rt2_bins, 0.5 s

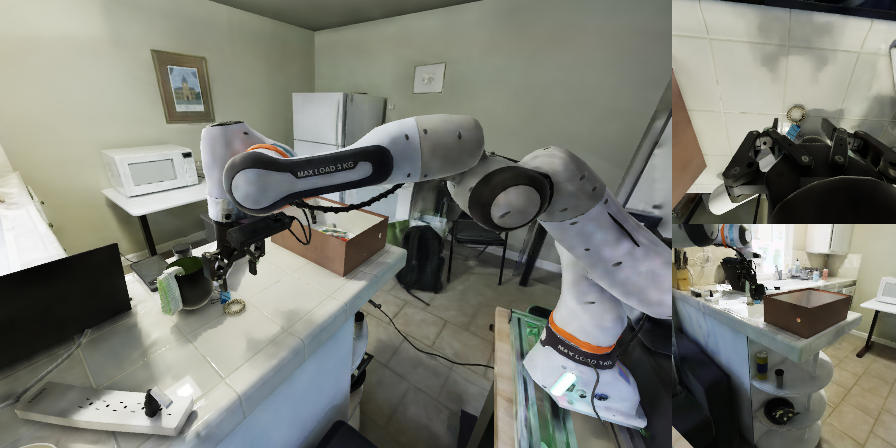R 705 353 90, 6 3 -100, 8 100 3, 75. Camera 262 676 471, 45 -79 -42, -86 -51 2

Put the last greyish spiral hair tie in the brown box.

0 139 131 106 128 122 133 35
